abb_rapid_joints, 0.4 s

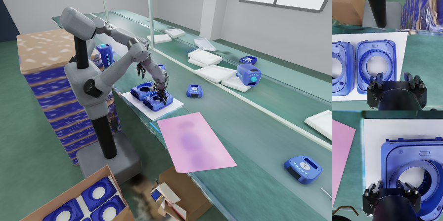R joints -109 -68 48 101 -16 29 -18, 493 -197 36, 16 2 -99, -11 99 1, 34. L joints 110 66 -72 -87 -30 -45 67, 467 132 159, -13 0 -99, -9 100 2, 59. Camera -156 -1160 936, 44 63 -64, 82 -57 0
T_ROB_R: MoveAbsJ [-108.7,-68.4,47.6,100.9,-15.6,28.6,-17.7], vmax, fine, tool0;
T_ROB_R: g_MoveTo 33.9;
T_ROB_L: MoveAbsJ [109.5,66.4,-72.1,-87.3,-29.9,-44.6,66.9], vmax, fine, tool0;
T_ROB_L: g_MoveTo 59.3;

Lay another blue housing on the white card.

T_ROB_R: MoveAbsJ [-108.8,-69.2,47.2,100.4,-15.2,28.9,-17.2], vmax, fine, tool0;
T_ROB_R: g_MoveTo 0.0;
T_ROB_L: g_MoveTo 60.1;
